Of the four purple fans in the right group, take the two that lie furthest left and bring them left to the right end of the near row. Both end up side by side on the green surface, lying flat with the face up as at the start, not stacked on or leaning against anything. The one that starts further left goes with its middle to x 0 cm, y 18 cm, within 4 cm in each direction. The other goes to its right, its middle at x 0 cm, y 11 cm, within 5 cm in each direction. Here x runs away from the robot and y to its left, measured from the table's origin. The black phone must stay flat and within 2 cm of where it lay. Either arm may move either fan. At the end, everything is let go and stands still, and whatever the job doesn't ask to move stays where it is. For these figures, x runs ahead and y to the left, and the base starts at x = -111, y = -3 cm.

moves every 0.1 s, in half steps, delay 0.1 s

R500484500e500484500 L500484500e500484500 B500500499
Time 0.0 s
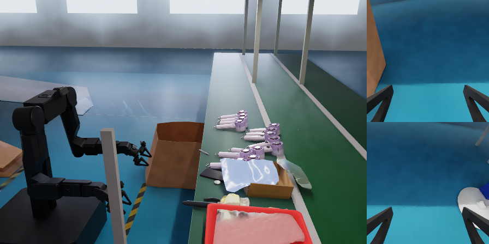C520 R428755618583552481486487402099e310733628 L444755754585553498490512401099e328733774

R498472500e498472498 L500470500e498472500
R498460500e498458498 L500456500e498458500
R498448498e498446498 L500444500e498446500
R498440498e498438498 L500436500e498438500
R498432498e498430498 L500428500e498430500
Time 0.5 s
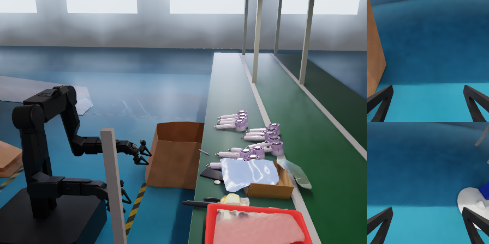C520 R427753618583552481486487402099e310731628 L444753754585553498490512401099e328731774

R498426500e498422500 L500422500e498422500
R500416500e498416500 L501414496e498416498
R502412500e498408500 L501410496e498408498
R502414500e498400502 L502412498e498400496
R502412500e499392504 L504410499e498392496
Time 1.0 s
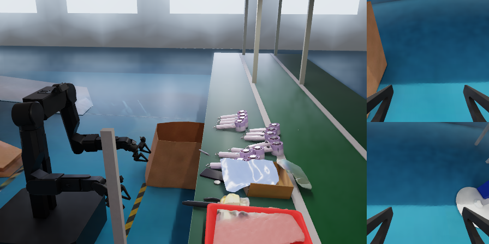C520 R427747618582553480485487402099e310727628 L443747753584555498489512401099e328728774

R504410499e499384506 L504410498e497384492
R504410499e499378508 L506408497e497378490
R506410501e499370510 L508406497e497370488
R504424501e498376512 L508420497e496376486
R504438501e496384517 L508432497e494384485
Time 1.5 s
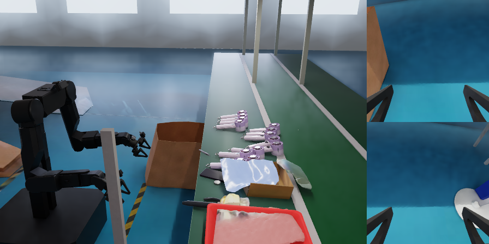C520 R427739618582553480485487402099e310723626 L443739753584555498489512401099e328723776

R502436500e496376517 L506430497e494376485
R500444500e496382517 L504438499e494382485
R502434500e496374517 L504430498e494374485
R500442500e496380517 L504436499e494380485
R502432502e496372517 L506426497e494372485
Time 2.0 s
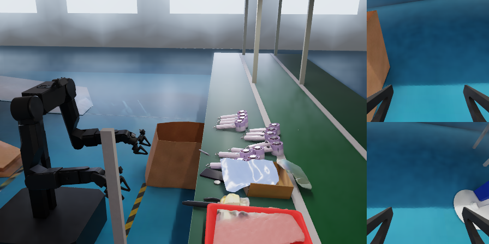C520 R427734618583553480485487402099e310719626 L443735753584554498489512401099e328720776

R502438500e496378517 L504434499e494378483
R502444502e496384517 L506438497e494384483
R502436500e494376517 L506432499e494376483
R500444500e496382517 L504438499e494382483
R502436500e496374517 L504430499e494374483
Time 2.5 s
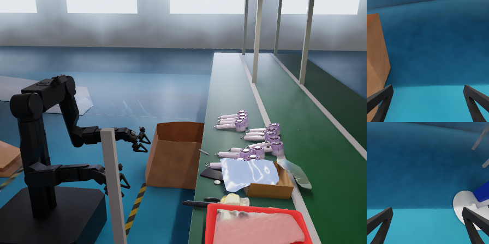C520 R427730618583552480485487402099e310716626 L443731753584554498489512401099e328716776

R500442500e496380517 L504436499e494380483
R502434500e496372517 L506428499e494372483
R500440500e496378517 L504434499e494378483
R502444500e496384517 L506438499e494384483
R502438500e496376517 L504432499e494376483
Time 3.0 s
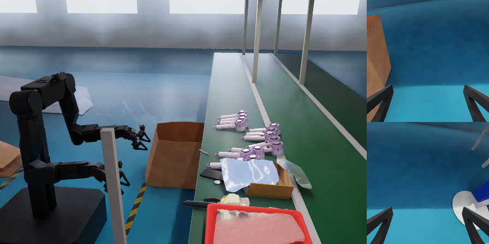C520 R427727618583552480485487402099e310712626 L443727753584554498489512401099e328712776

R500444500e496382517 L504438499e494382483
R500434500e496374519 L504430499e494374483
R500442500e496380517 L504438499e494380483
R502432500e496372517 L506428499e494372483
R502440500e496378517 L504434499e494378483
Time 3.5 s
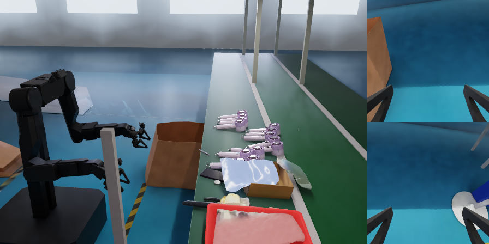C520 R427723618583553480485487402099e310708626 L443723753584554498489512401099e328708776

R502444502e496384519 L506438499e494384483
R502438500e494376517 L506432499e494376483
R500444500e496382517 L504438501e494382483
R502436500e496374517 L504430499e494374483
R500442500e496380519 L504436501e494380483
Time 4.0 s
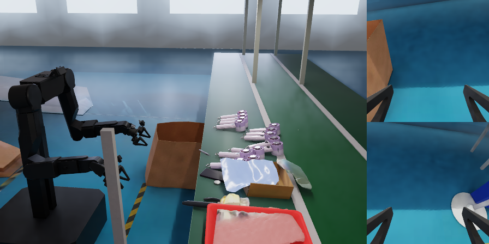C520 R427719618583552480485487402099e310704626 L443720753584554498489512401099e328705776

R502434500e494372519 L506428499e494372483
R502440498e496378517 L504434501e494378483
R502444500e494384519 L506438499e494384483
R502446500e496384517 L506440501e494384483
R500452498e496390517 L504446499e494390483
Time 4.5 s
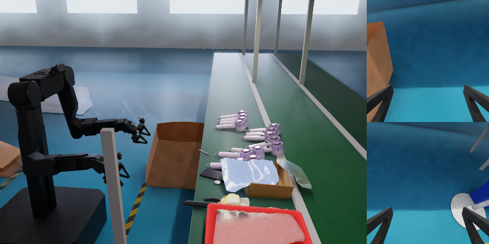C520 R427715618583552480485487402099e310701626 L443716753584554498489512401099e328701776

R500458500e496396517 L504450499e494396485
R498466498e496402517 L502458502e494402485
R498470498e496408517 L500464502e494408485
R496470501e496414515 L500466502e494414487
R496470499e496420515 L500466502e494418487
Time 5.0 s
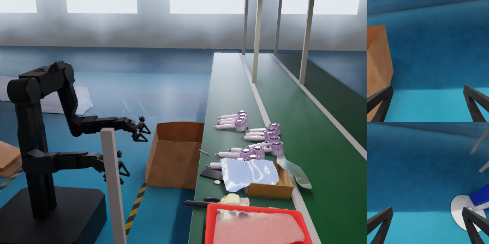C520 R428713618584551481486487402099e310697626 L444713753585552497489512401099e328697776

R498468498e498426514 L500466502e494424487
R498470500e498430512 L500466502e495430489
R498468500e497436510 L498468502e495436493
R496468501e497442506 L498468500e495440495
R496468501e497446506 L498466500e497446494
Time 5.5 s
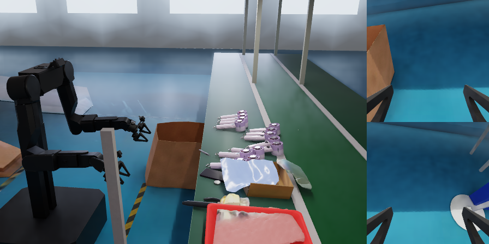C520 R428713618584551481486487402099e310693627 L444713753585553498490513401099e328694775

R498470500e499452504 L500466500e498452496
R500468500e500458502 L500466500e498458498
R502466500e500464502 L500468500e498464498
R502470500e500470502 L500474500e498470498
R502476500e500476502 L500480500e498476500
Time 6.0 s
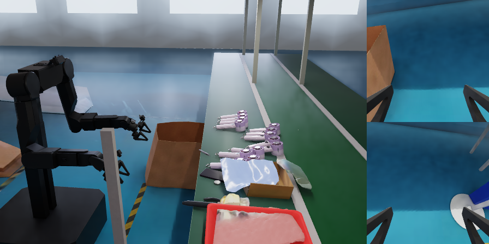C520 R427712618583552481486487402099e310690628 L444711753585553498490512401099e328690774

R502480500e500480500 L500486500e498480500
R502488500 L500492500
R502492500 L500496498
R502494500
R502494500
R502494500
R502494500
R502496500
R502496500
R500496502
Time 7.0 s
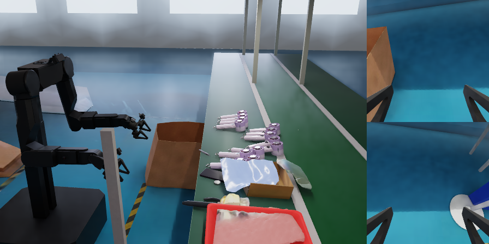C520 R427710618583552481486487402099e310688627 L444709753585553498490512401099e328688774

R500496500
R500496500
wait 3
R504492499e503496496
R516476496501500496500e514490480
R531450490501498492500e527482458
R548422482501496490500e542470434
R558396477500494488500e554458419
R558382479500492488500e559446408
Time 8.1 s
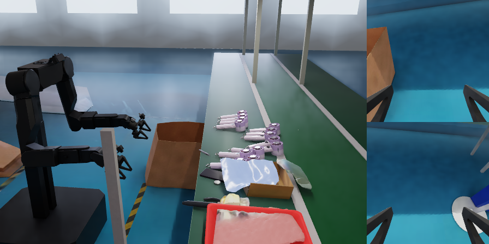C520 R432703616585550483485491401099e315684619 L444709753585553498490512401099e328688774

R552380479503494490500e560432400
R545384476501494494500e559416394
R533390474500492500500e553400391
R520400463501494506500e543388394
R502414453500498512500e532378399
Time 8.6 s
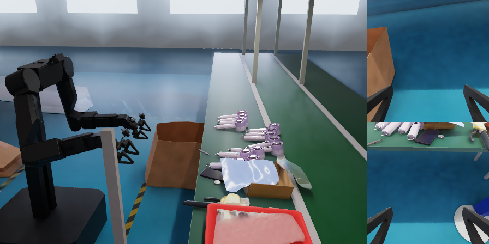C520 R442679609586550489488498401099e327665595 L444709753585553498490512401099e328688774

R487428443500504518500e518372407
R468442436501508524500e506368417
R452452425502512528500e491370427
R437462419502516530500e478374438
R427470419504522530500e469384449
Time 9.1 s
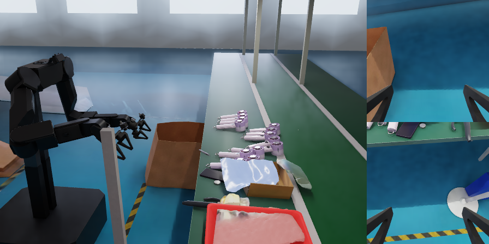C520 R435667592571569485479501402099e329635573 L444709753585553498490512401099e328688774

R419474422506524528500e463396460
R419480432507522525500e458408469
R420482440507522523500e459422477
R429486452505518520500e464440484
R448488468504512514500e470456490
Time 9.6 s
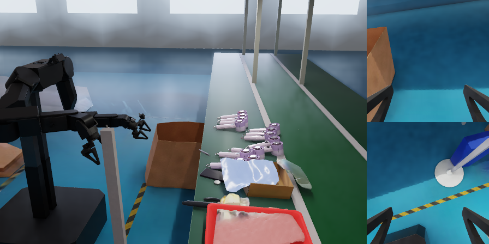C520 R414664573547585478457501410099e321613564 L444709753585553498490512401099e328688774

R468492486503508508500e483472494
R488492498e492486497
R497492506
R499494506
R501494504
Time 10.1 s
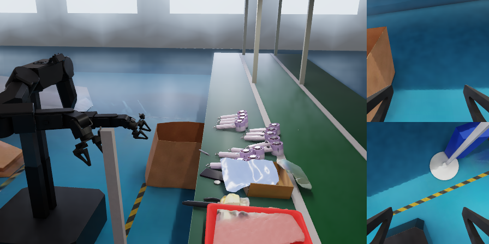C520 R409663569542588477452500412099e317608563 L444709753585553498490512401099e328688774

R499494504
R499494504
R501494504
R500494500
hold
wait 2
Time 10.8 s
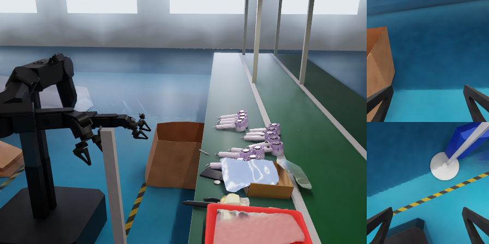C520 R409663570542588477452500412099e318608563 L444709753585553498490512401099e328688774

B505500503
B510500507
B515500510
B518500511
B520500511
B520500511
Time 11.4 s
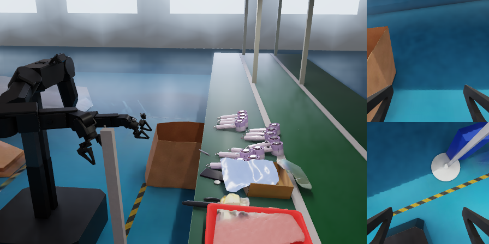C520 R413663571542588478454500411099e322608563 L446709756585553499491512401099e330688775

B520500511
B520500512
B520500512
B520500512
B520500512
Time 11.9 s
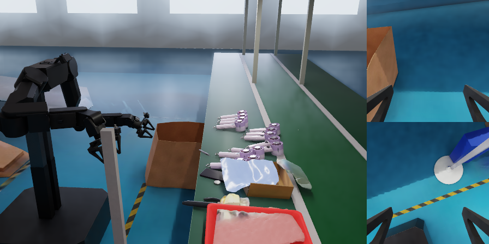C520 R423663574543588479456500410099e332608564 L450709760585553501494512401099e334688775

B521501511
B521501511
B521501511
B521501512
B520501512
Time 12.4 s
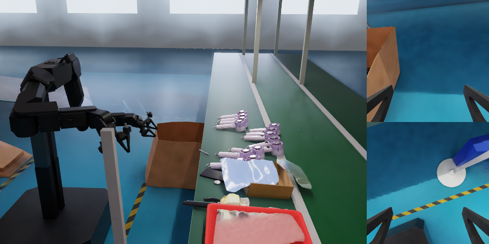C520 R433663578543588480459500409099e343608564 L455709763585553504497512401099e338688776

B520501512
B520501512
B520501511
B520502511
B521502511
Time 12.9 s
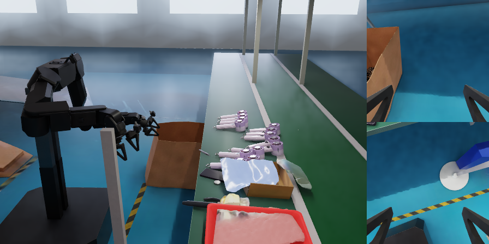C520 R443663581544588482462500408099e353608566 L459709768585553506500512401099e342688777

B521502512
B521501512
B521501512
B520501512
B520501511
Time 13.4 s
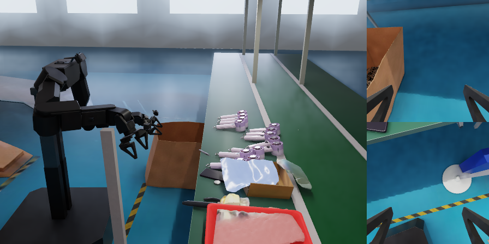C520 R453663586544588483464500407099e363608567 L464709772584553509503512401099e346688778

B520501511
B520501511
B520501512
B521501512
B521502512
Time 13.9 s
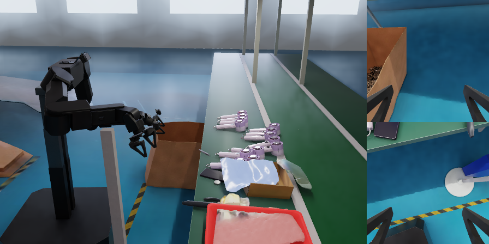C520 R462663590545588484467500406099e373608569 L468709777584553511506512401099e350688779

B521502512
B521502511
B520501511
B520501511
B520501512
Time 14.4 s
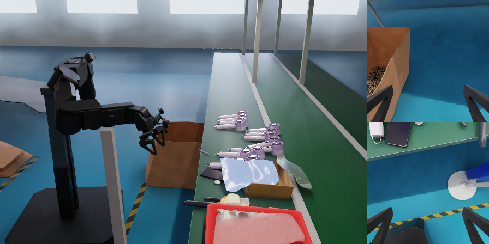C520 R472663595545588486470500405099e384608571 L472709782584553514508512401099e354688780

B520501512
B521501512
B521501511
B521501511
B521501511
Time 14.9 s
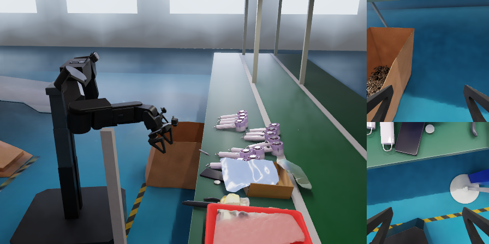C520 R481663599546588487473500404099e394608573 L475709787583553516511512401099e358688781

B521501512
B520501512
B520501512
B520501512
B520501511
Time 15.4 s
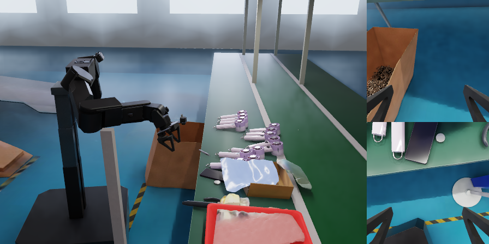C520 R490663605546588488475500403099e404608576 L479709791583553519514512402099e362688783

B521501511
B521501511
B521501512
B521501512
B521501512
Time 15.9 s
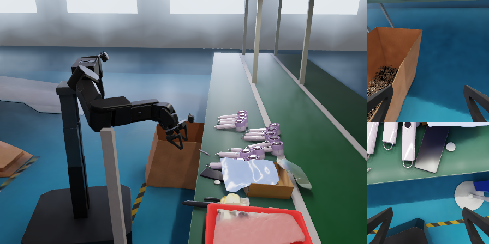C520 R499663610546588490478500402099e413608579 L483709796582553521517512402099e366688784

B521501512
B520501511
B520501511
B520501511
B520501512
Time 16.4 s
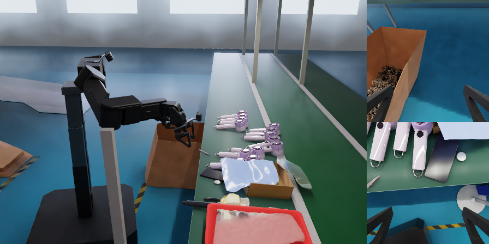C520 R508663616547588491481500402099e423608582 L486709802582553523520512403099e369688786

B521501512
B521501512
B521501512
B521501511
B521501511
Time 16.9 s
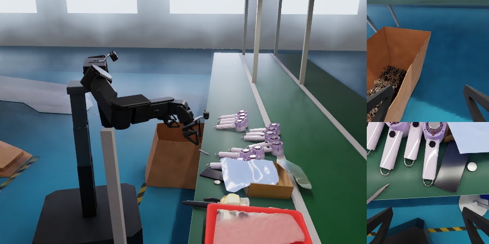C520 R517663622547588492484500401099e433608585 L489709807581553526523512403099e373688788

B521501512
B521501512
B521501512
B520501512
B520501511
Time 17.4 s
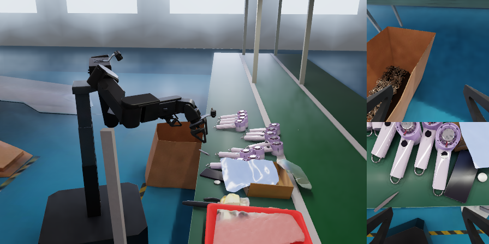C520 R525663628547588494487500401099e443608589 L492709812580553528526512404099e377688790

B520501511
B521501511
B521501512
B521501512
B521501512
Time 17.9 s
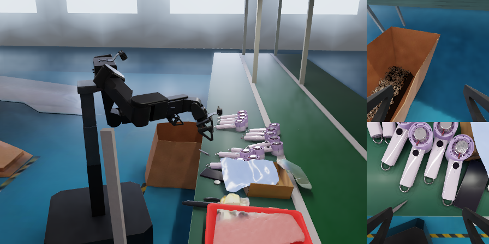C520 R534663634547588495490500401099e452608593 L495709818579553531528512405099e380688792

B521501511
B520501511
B520501511
B520501512
B521501512
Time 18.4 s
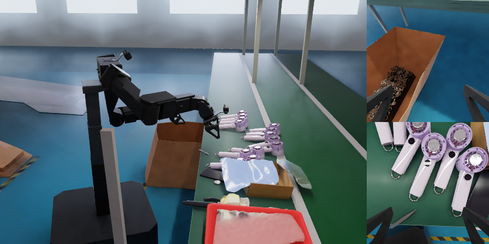C520 R542663641547588496493500400099e461608598 L498709823578553533531512406099e384688794

B521501512
B521501512
B521500511
B521500511
B521500511
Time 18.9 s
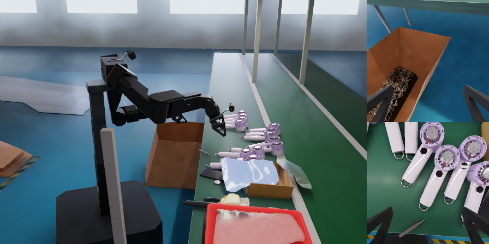C520 R550663648547588498496500400099e470608602 L501709829577553535534512407099e387688797

B521501512
B521501512
B521501512
B521501511
B521501511
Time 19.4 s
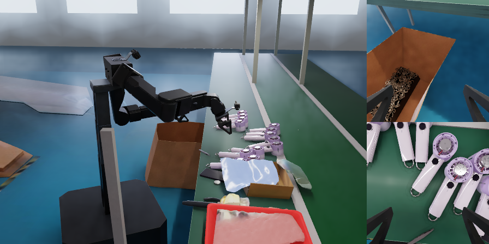C520 R557663655548588499499500400099e480608607 L503709835576553537537512408099e391688799

B520501511
B520501512
B520500512
B521500512
B521500512
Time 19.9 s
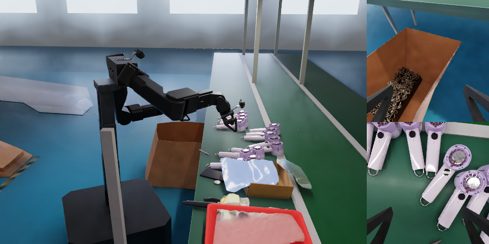C520 R565663663548588501502500400099e488608612 L505709840575553540539512409099e394688801

B521501511
B521501511
B521501511
B521501512
B516500508
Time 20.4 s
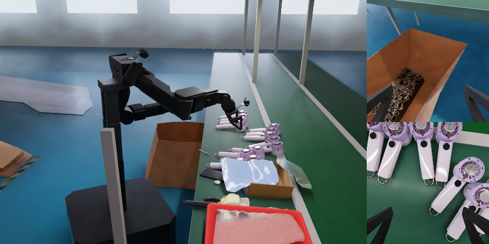C520 R572663670547588502504500400099e497608617 L507709846574553542542512410099e397688804

B511500505
B506500502
hold
hold
hold
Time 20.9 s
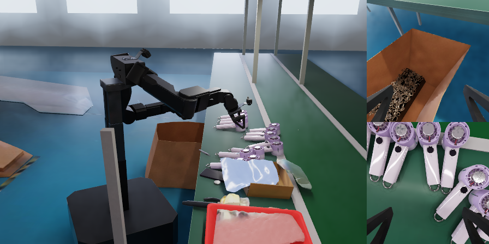C520 R575663674547588503506500400099e501608620 L509709848573553543543512411099e399688805

R516510470499508511479
R532520440500518520479
R550526409498530523490
R550532404497532525500
R550534411499530526500
